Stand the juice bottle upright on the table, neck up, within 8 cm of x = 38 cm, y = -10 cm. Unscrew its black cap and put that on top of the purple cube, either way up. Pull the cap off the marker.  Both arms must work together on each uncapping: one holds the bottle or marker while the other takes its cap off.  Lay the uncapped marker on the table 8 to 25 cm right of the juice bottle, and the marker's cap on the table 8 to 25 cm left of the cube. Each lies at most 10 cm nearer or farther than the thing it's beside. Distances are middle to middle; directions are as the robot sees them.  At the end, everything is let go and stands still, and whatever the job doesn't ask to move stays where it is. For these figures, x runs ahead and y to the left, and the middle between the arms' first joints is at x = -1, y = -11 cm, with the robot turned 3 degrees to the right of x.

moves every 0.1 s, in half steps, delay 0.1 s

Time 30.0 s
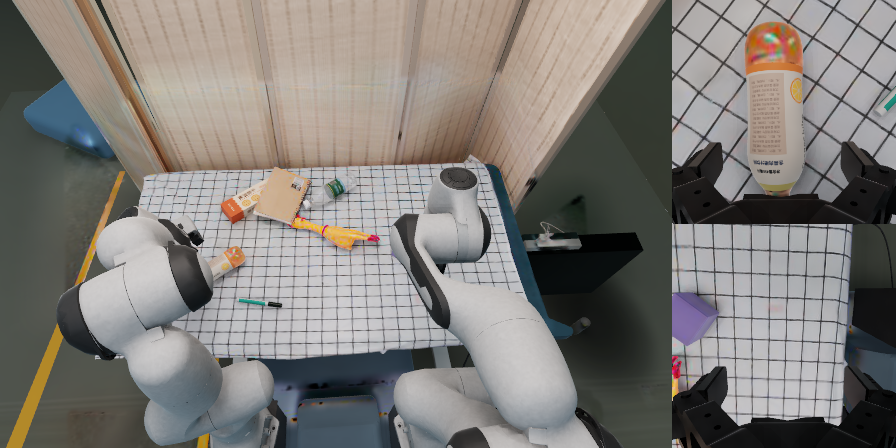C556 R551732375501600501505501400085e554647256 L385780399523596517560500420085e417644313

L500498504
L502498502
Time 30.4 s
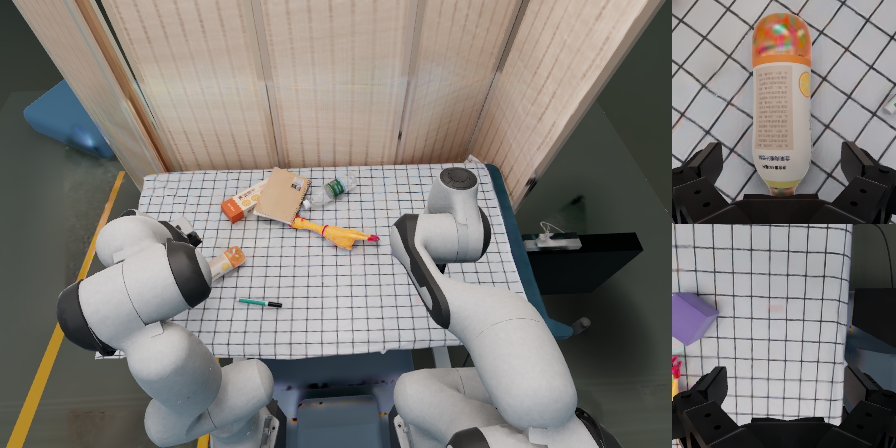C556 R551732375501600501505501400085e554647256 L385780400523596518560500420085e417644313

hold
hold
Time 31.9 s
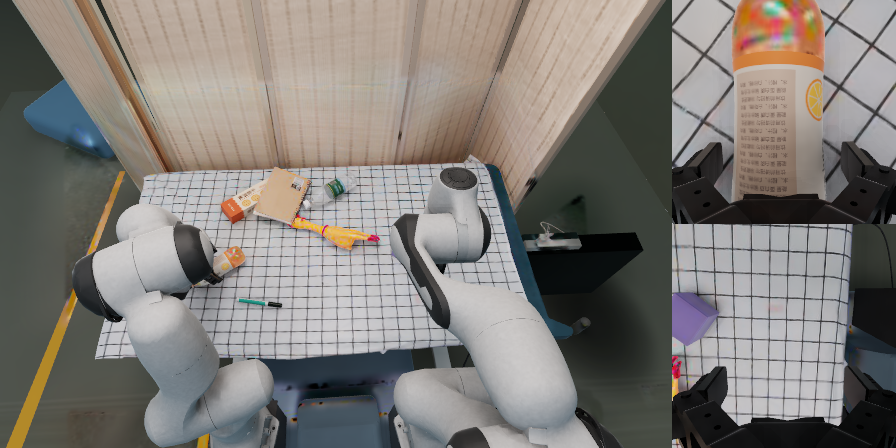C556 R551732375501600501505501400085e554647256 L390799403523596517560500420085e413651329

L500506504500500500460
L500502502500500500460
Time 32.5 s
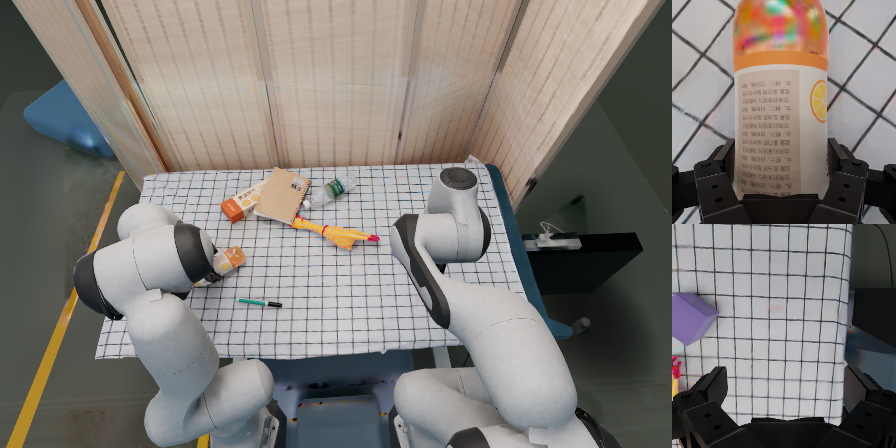C556 R551732375501600501505501400085e554647256 L390800404523596517560500420060e413652330

L500502502500500500460
L500484502
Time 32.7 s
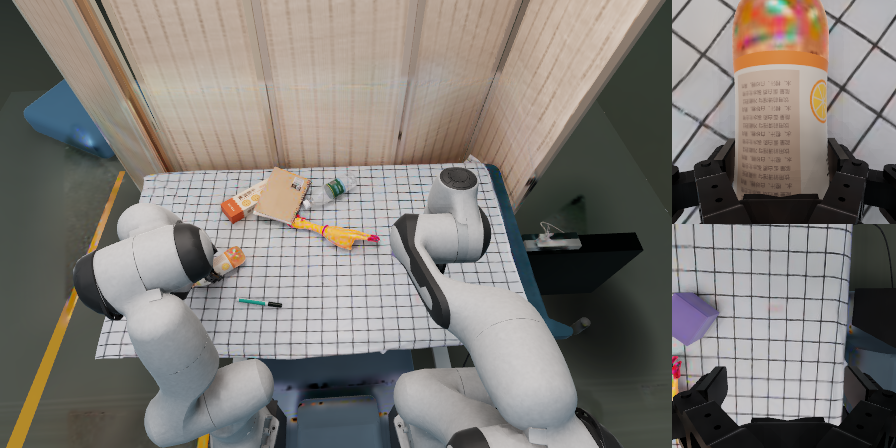C556 R551732375501600501505501400085e554647256 L390800404523596517560500420060e413652329

L500464500
L512424499497488492490
L524396495494474485490
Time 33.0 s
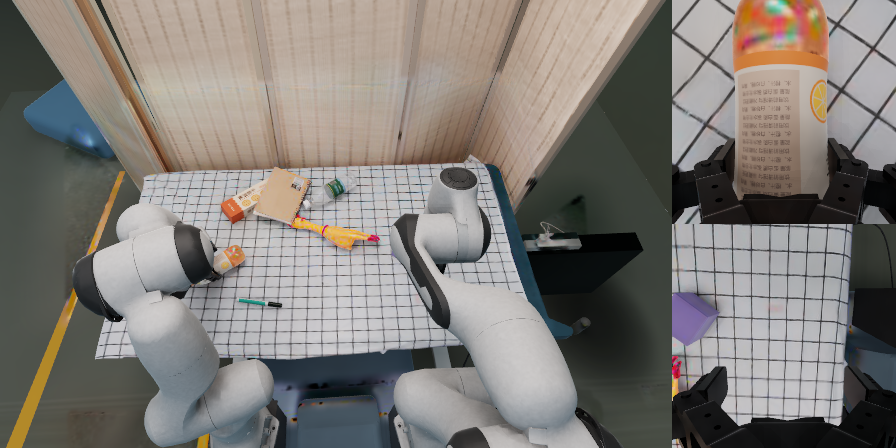C556 R551732375501600501505501400085e554647256 L391796404524596517562499421060e414650327

L547398489490470481490
L561416487490470481490
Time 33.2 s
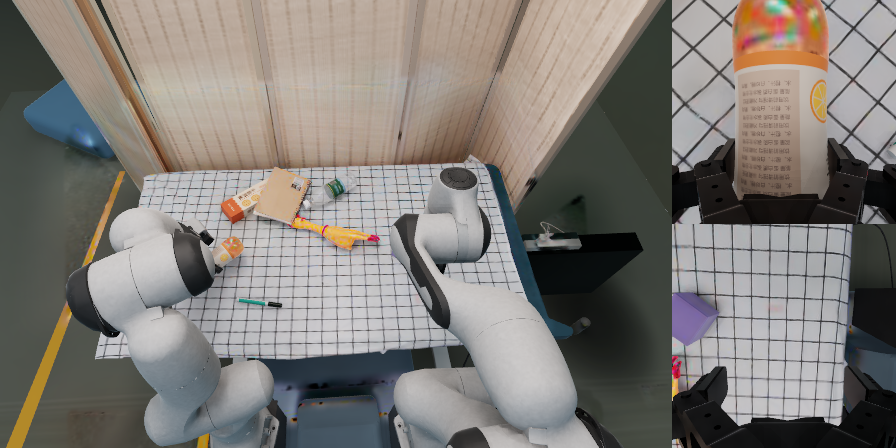C556 R551732375501600501505501400085e554647256 L395782404529594518571491431060e417645317

L553448488490480487490
L532466494495486493490
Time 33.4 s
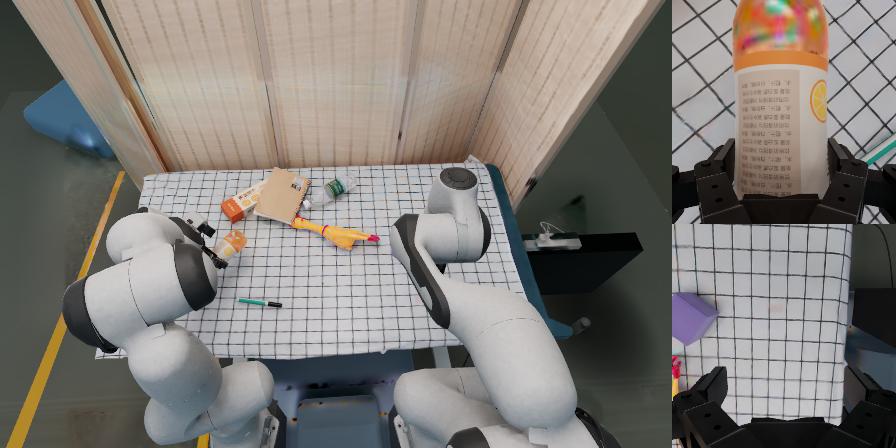C556 R551732375501600501505501400085e554647256 L402777402533593517576485437060e420643312

L510484497498494496490
L502492498
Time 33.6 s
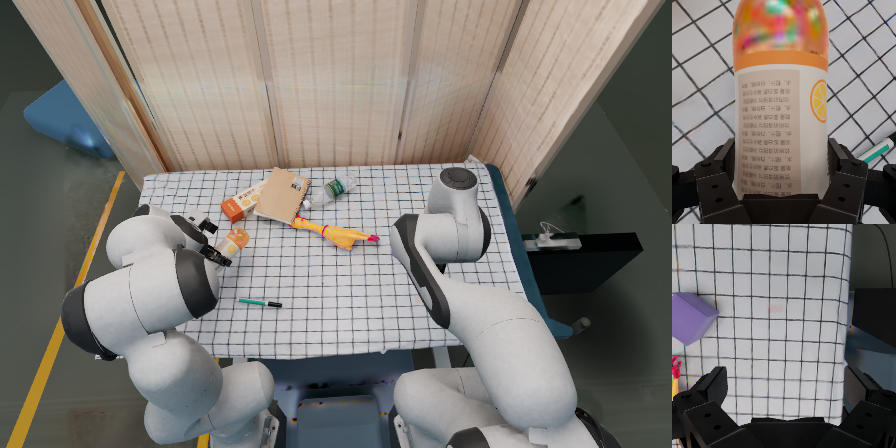C556 R551732375501600501505501400085e554647256 L403776402534593517578483439060e420643310

L502492498
L500492500
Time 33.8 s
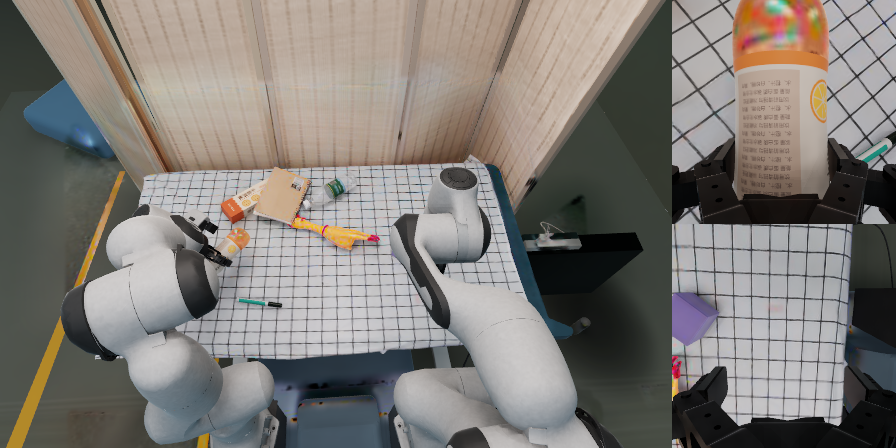C556 R551732375501600501505501400085e554647256 L403776402534593517577483439060e420643310

L500492500
L500492500
L500494500
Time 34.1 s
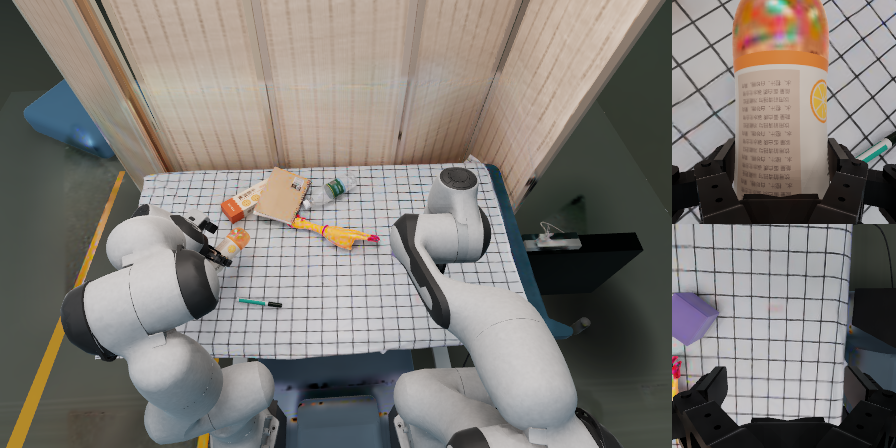C556 R551732375501600501505501400085e554647256 L403775402534593517577483439060e421642310

hold
hold
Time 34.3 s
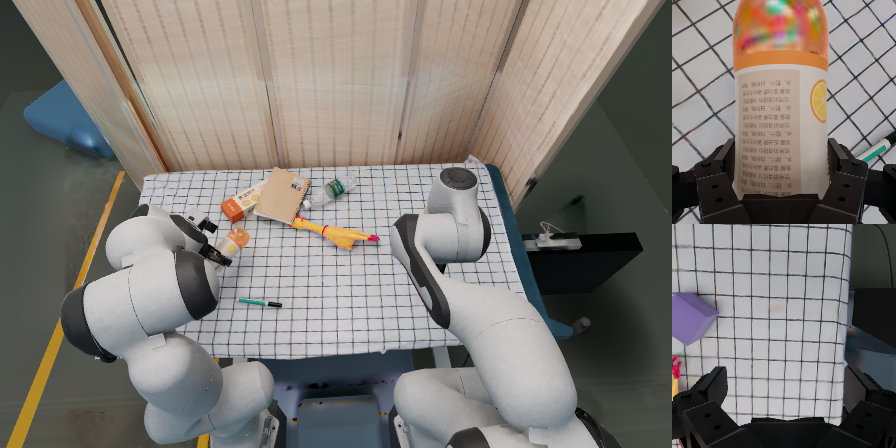C556 R551732375501600501505501400085e554647256 L403775402534592517577483439060e421642310

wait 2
L500500500489472495490
L500500500481446490490
L502500500472424485490
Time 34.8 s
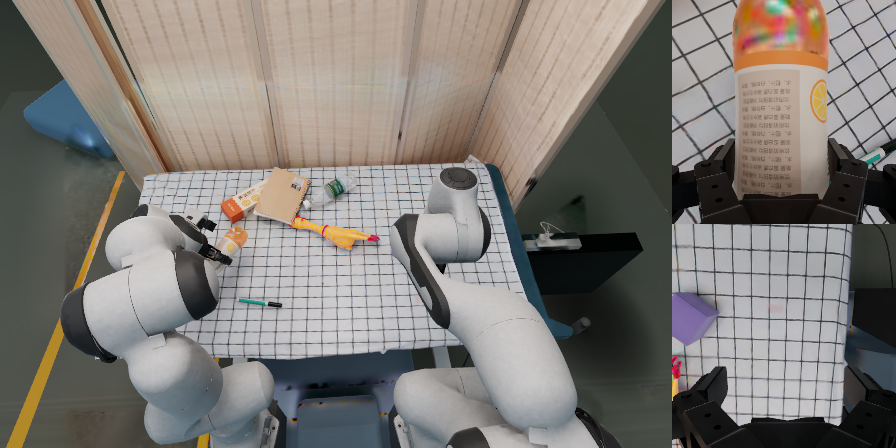C556 R551732375501600501505501400085e554647256 L403775402534592517587475458060e421642310

L502500500468412484490
L502498500479446490490
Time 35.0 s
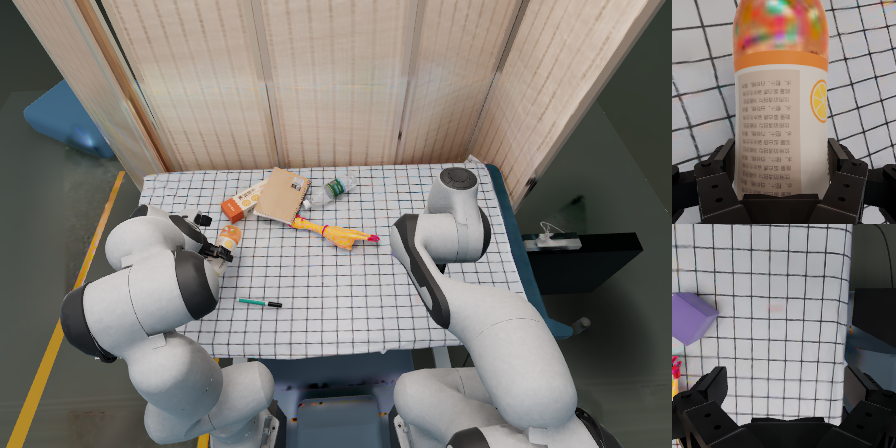C556 R551732375501600501505501400085e554647256 L403775402534592517594466493060e421642310

L516494498491478491490
L530492497494482487490
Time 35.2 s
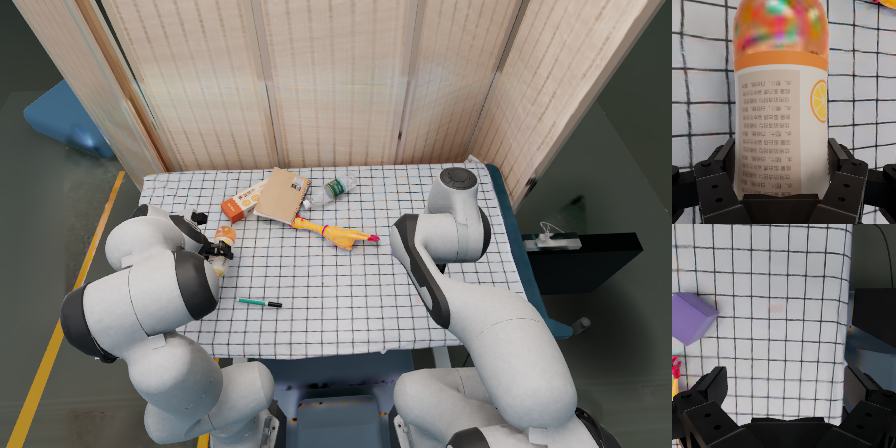C556 R551732375501600501505501400085e554647256 L404775402535592517593464503060e421642309

L546488495492478481490
L554486494488474479490
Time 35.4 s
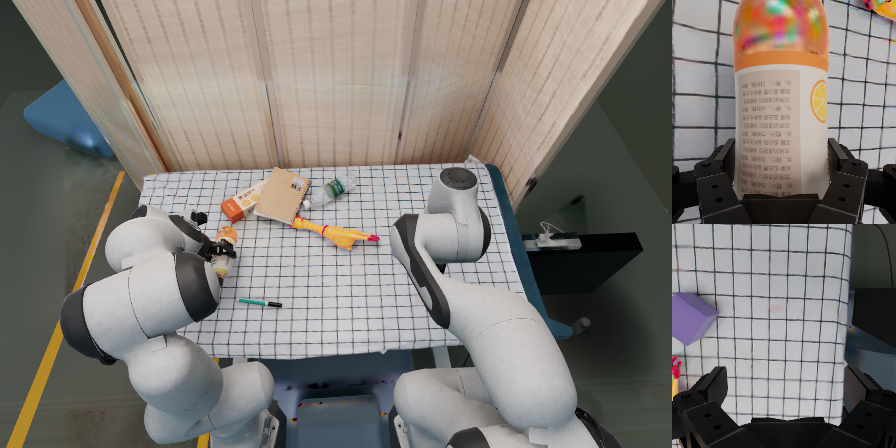C556 R551732375501600501505501400085e554647256 L408774401540590517590458512060e421642308

L558484493485474478490
L554486494487474477490
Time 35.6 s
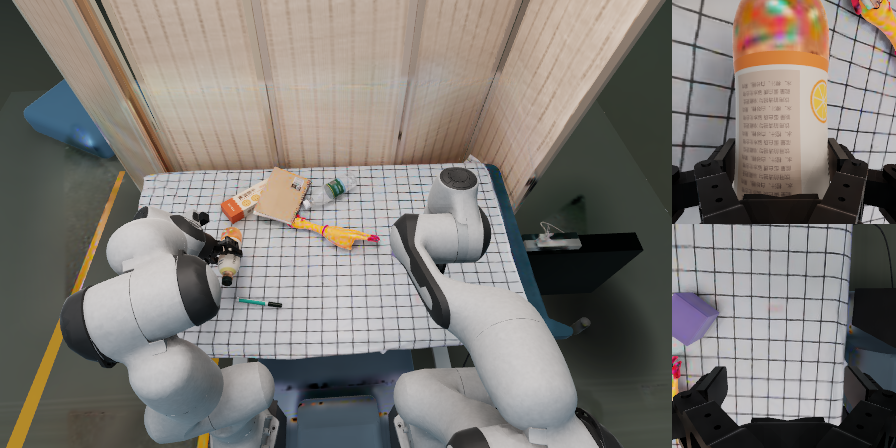C556 R551732375501600501505501400085e554647256 L413772400545588516586453520060e422642307

R484502504500502500465 L556486494485474476490
R470502505500504500465 L556486494485474476490
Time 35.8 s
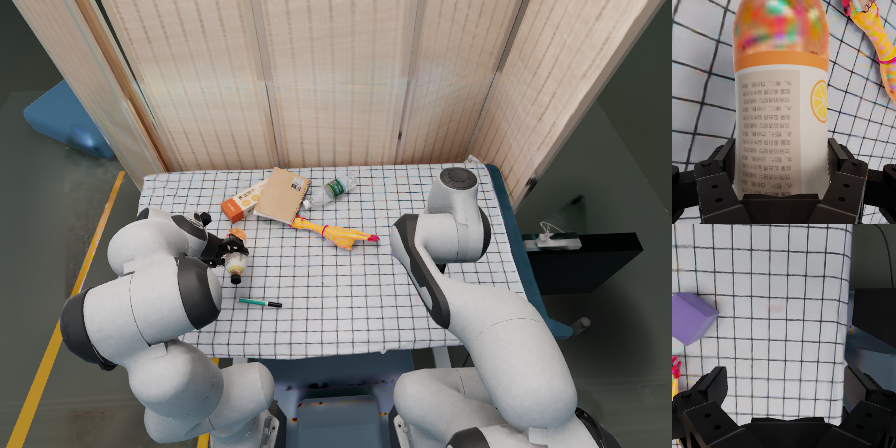C556 R550732375501600501505501400083e554647256 L418771399551585516579447532060e423641306

R451504510500504500469 L556486496483474478490
R445506512500506500478 L554486494483474478490
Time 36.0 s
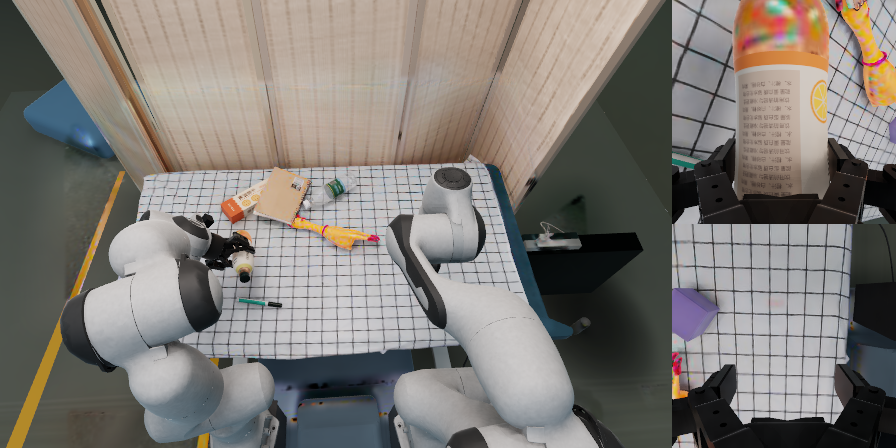C556 R546732375501600501503501400068e554647256 L424769399557581516570443542060e423641305

R443506515500506500486 L555488492481476478490
R443506515500506500495 L556486494481478476490
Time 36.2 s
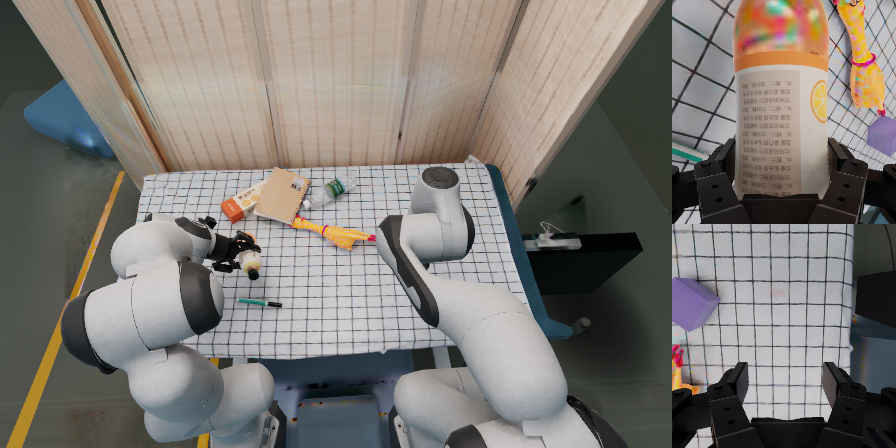C556 R539733377501600501501501400050e553646259 L431768397563576516558440555060e424641304

R443504515500506500500 L556488494479478478490
R443506513498506500500 L556488494479478478490
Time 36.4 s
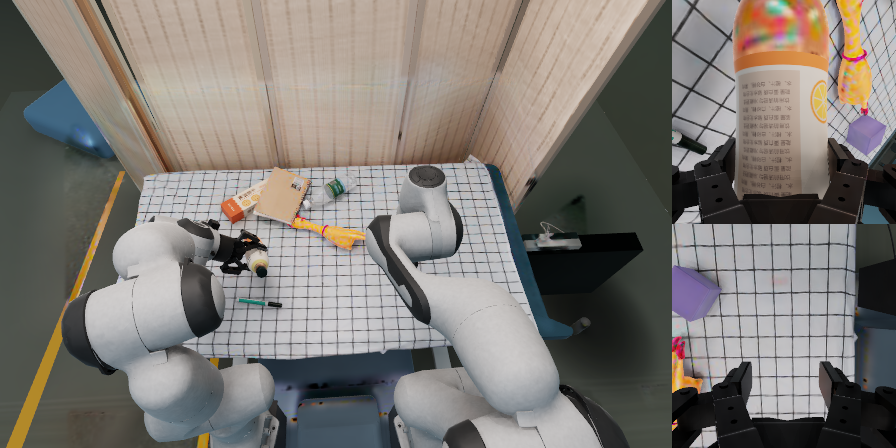C556 R533734378501600501499501400050e553645261 L437766397568572516548440564060e424641304

R443506513498506500500 L556490494479478478490
R445506514500506500500 L555490492479480476490
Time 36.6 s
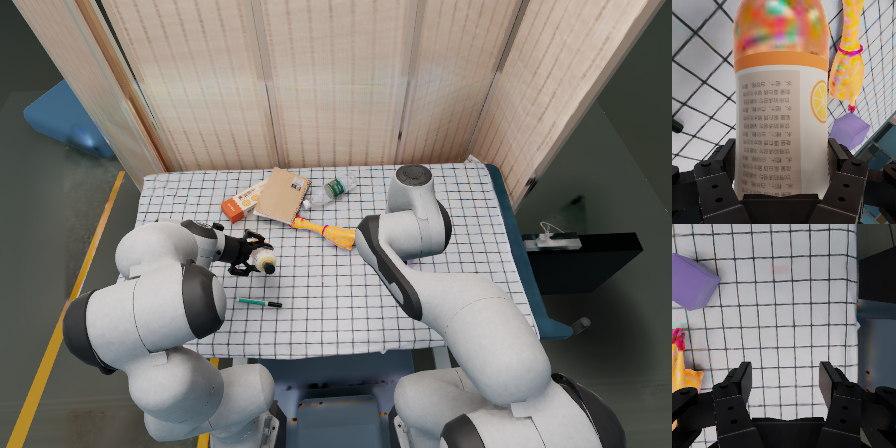C556 R527734379501600500496501400050e552644264 L443765396572567516538443573060e425641304

R445504514500506500500 L555492492477480476490
R443506511500506502500 L556494494475480477490
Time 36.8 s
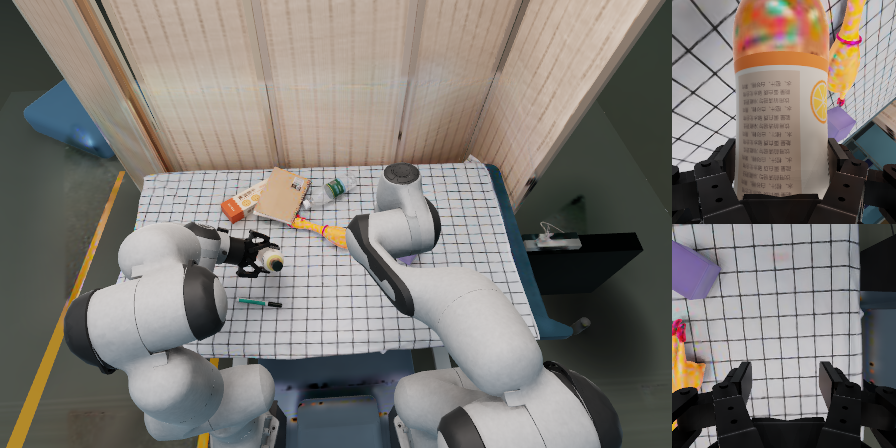C556 R523735380501600501495501400050e551643266 L447764395576563516530445578060e425641304

R441506513500506502500 L558496495475482477490
R443506513500506500500 L556498496475484477490
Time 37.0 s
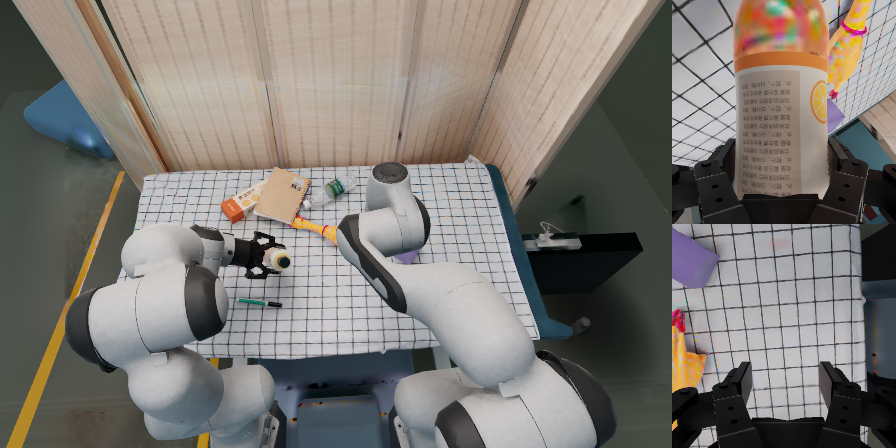C556 R516735381500600501492501400050e550642270 L454763393581557515517453586060e425641305

R443506513498506500500 L556500496475484477490
R443504515500506500500 L556502494473484477490
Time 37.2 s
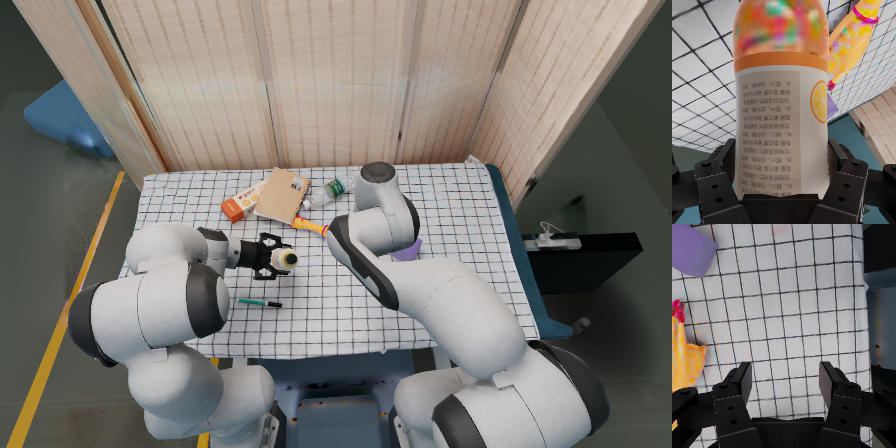C556 R510736382500600501490501401050e549641273 L460763393585551515508460591060e425641306

R443504515500506500500 L556506494473484477490
R443506513500506500500 L556510494473486477490
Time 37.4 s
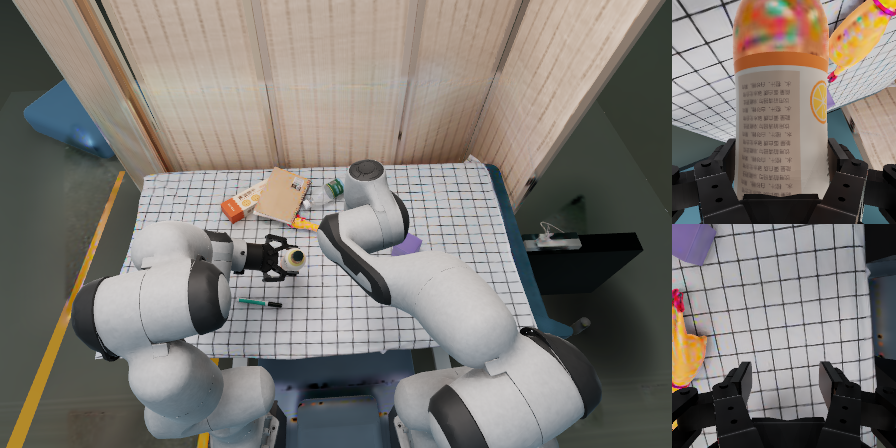C556 R506736383500600501488501401050e549641276 L465763392587547515502467594060e426642308

R443506513498506500500 L552518496471488477490
R445506514500506500500 L550524496471488477490
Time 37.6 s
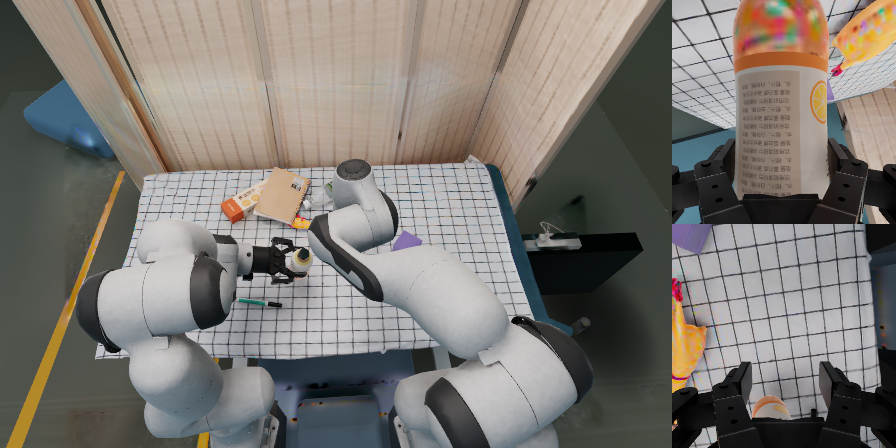C556 R500737384500600500486501401050e547640279 L470764391590541514494478597060e426643311

R443506513500506500500 L536536500471488479490
R443506513500506500500 L526546499471490477490
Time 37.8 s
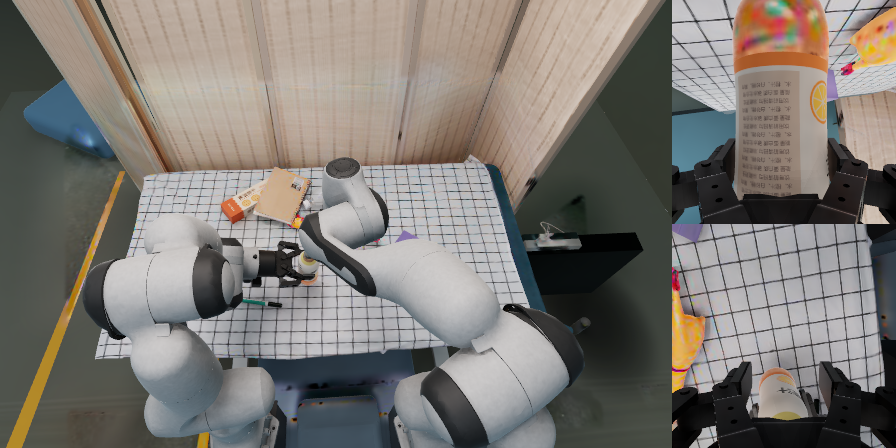C556 R492737386500600500483500401050e546640284 L476768390593534514488492599060e425645319

R445506512500506500500 L512544503484496486490
R449504514500506500500 L503534506
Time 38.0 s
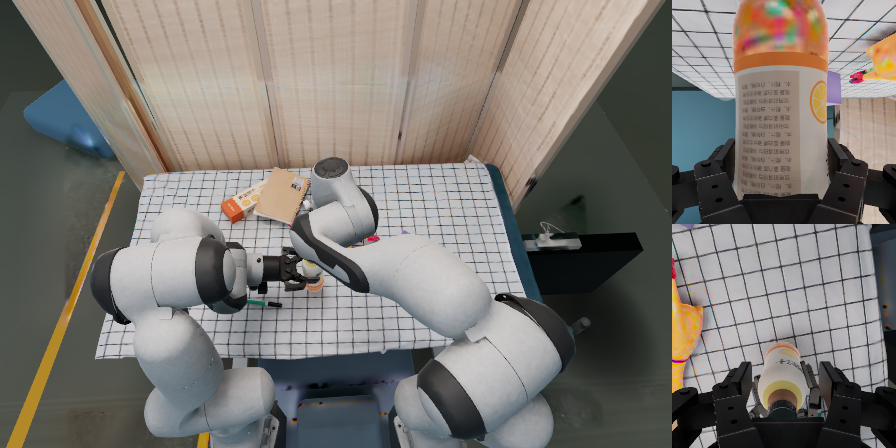C556 R487738387499600500481500402050e545640287 L478773390595529513486500599060e424648325

R469502508 L499514506
R475502507 L502506500
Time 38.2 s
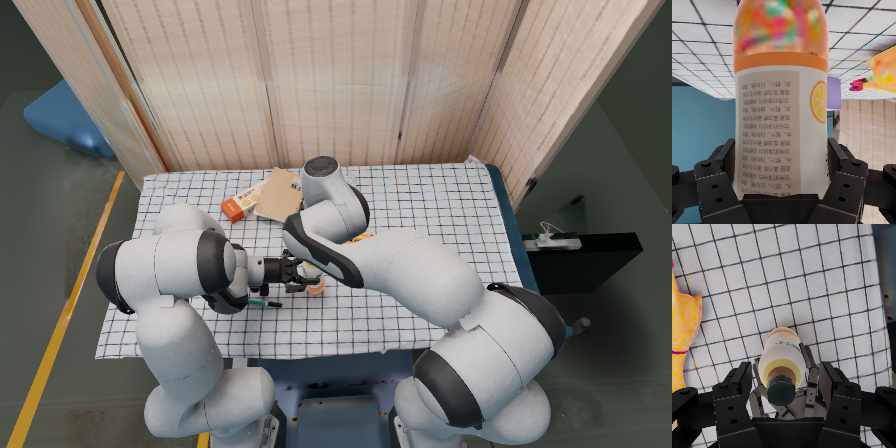C556 R483738388499600500480500402050e544640290 L477775390595529514486500599060e423650328

R477502507500504498500 L502510500
R471504507 L502512500
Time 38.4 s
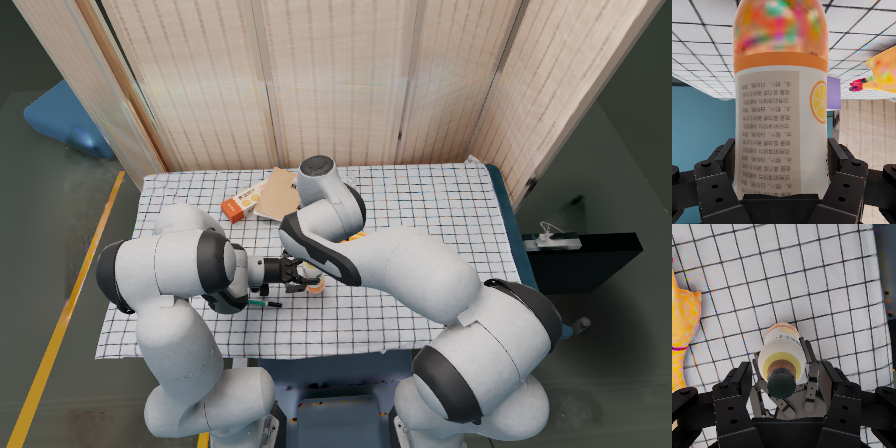C556 R481738388499600500479500402050e544640292 L477775390595529514486500599060e423650328

R477504507 L502510502
R487502506 L502508502
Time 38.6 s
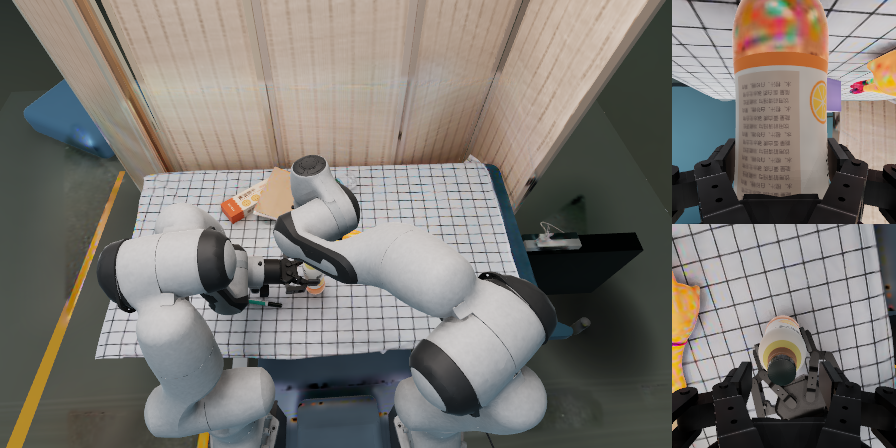C556 R478739389500600500478500402050e543640294 L477776390595529514486500599060e423650329

R486500504 L502508502
R484502504500502500500 L502510500
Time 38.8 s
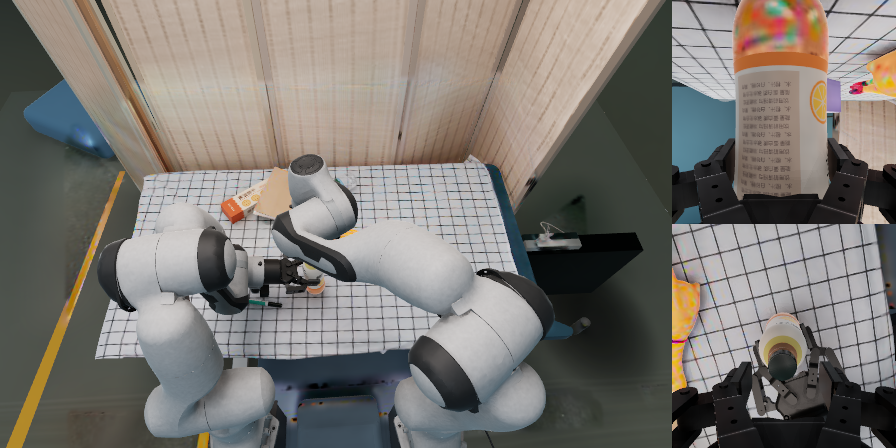C556 R476739389500600500478500402050e542640295 L477776390595529514486500599060e423650330

R484502504 L502508500
R487502506 L502508502
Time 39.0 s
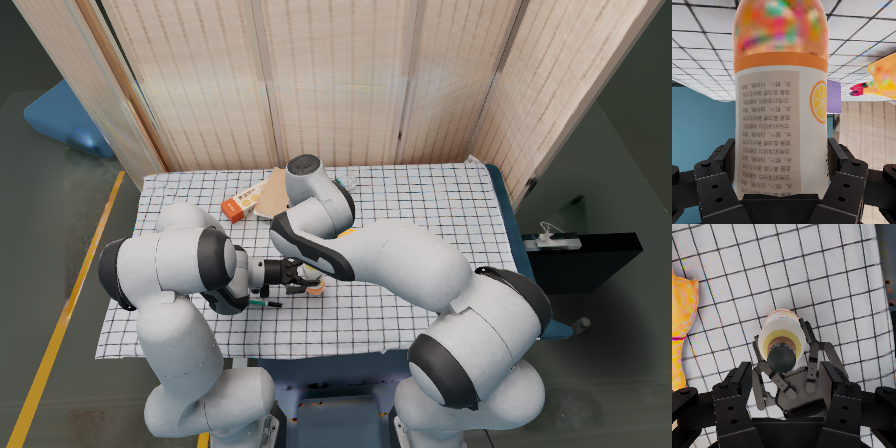C556 R475739389500600500477500403050e542640296 L477777390595529514486500599060e423651330

R490502503 L502506502
R496502502 L502504502
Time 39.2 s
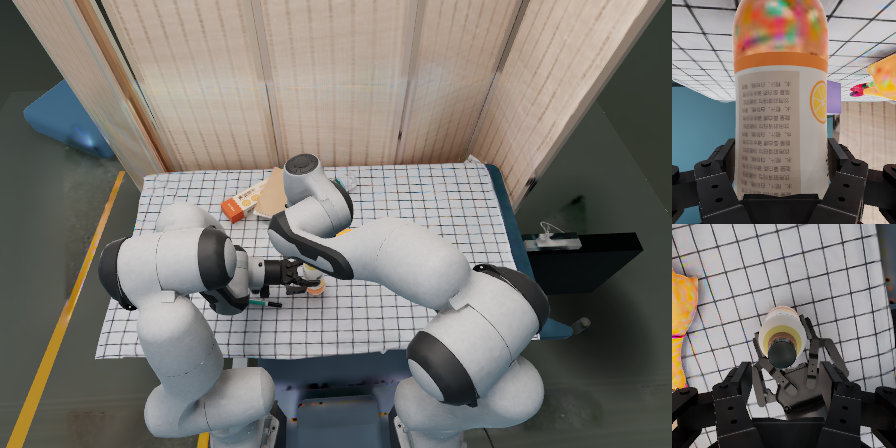C556 R474739390500600500477500403050e542640297 L477777390595529514486500599060e423651330

hold
hold
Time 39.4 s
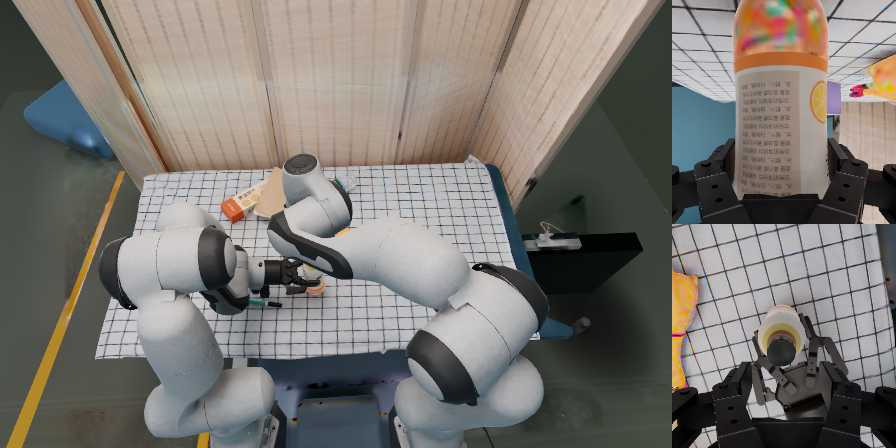C556 R474739390500600500477500403050e542640297 L477777390595529514486500599060e423651330

hold
hold
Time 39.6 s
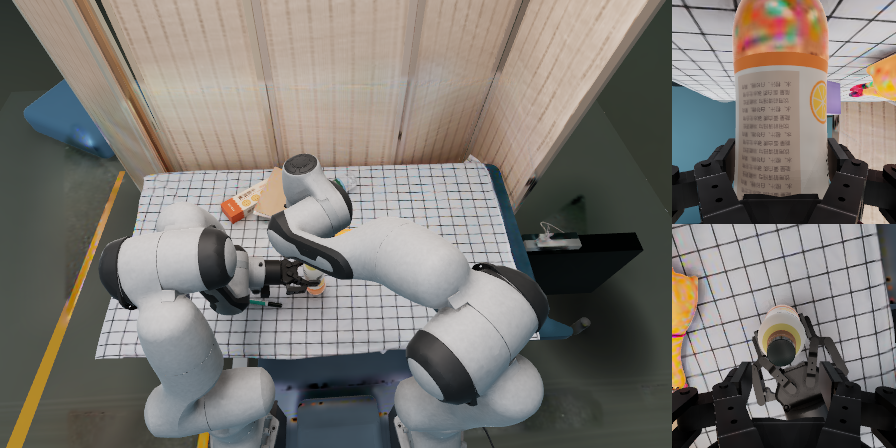C556 R474739390500600500477500403050e542640298 L477777390595529514486500599060e423651330

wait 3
R500512500
R500526502
R500540502
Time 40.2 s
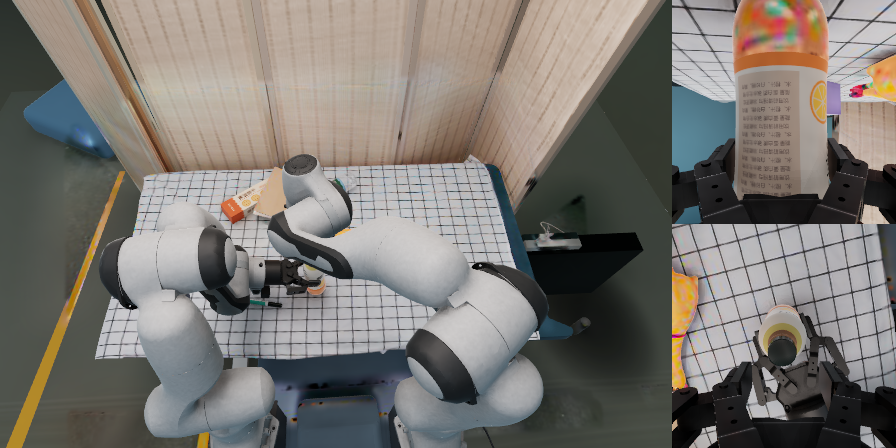C556 R474741390500600500477500403050e542640298 L477778390595529514486500599060e423651331

R500544502
R498540500
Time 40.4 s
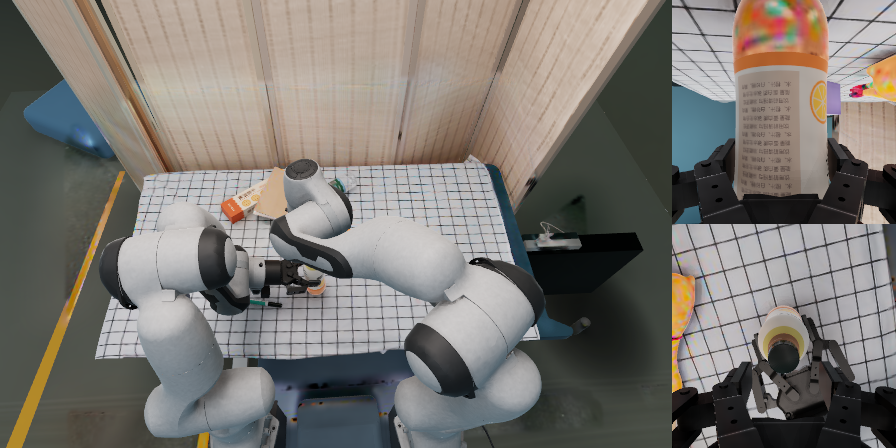C556 R474745390500600500477500403050e541641300 L477778390595529514486500599060e423651331

R498538500
R500530500
